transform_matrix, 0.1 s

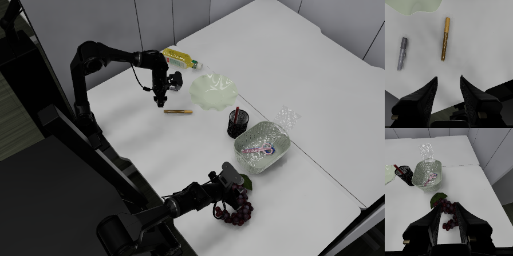R 285 -302 213, 76 1 -65, 1 -100 -1, 31. L 306 227 119, -6 2 -100, -45 -89 1, 49. Camera -105 -611 1259, 32 46 -83, 82 -57 0
right matrix: 0.651 0.006 0.759 0.285 -0.006 -1.000 0.013 -0.302 0.759 -0.013 -0.651 0.213; gripper: 0.031
left matrix: 0.890 -0.453 -0.057 0.306 -0.452 -0.892 0.018 0.227 -0.059 0.009 -0.998 0.119; gripper: 0.049

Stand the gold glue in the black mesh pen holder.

right matrix: 0.649 -0.092 0.755 0.266 -0.079 -0.995 -0.054 -0.326 0.757 -0.024 -0.653 0.218; gripper: 0.032
left matrix: 0.862 -0.504 -0.059 0.339 -0.504 -0.863 0.021 0.211 -0.062 0.011 -0.998 0.100; gripper: 0.044
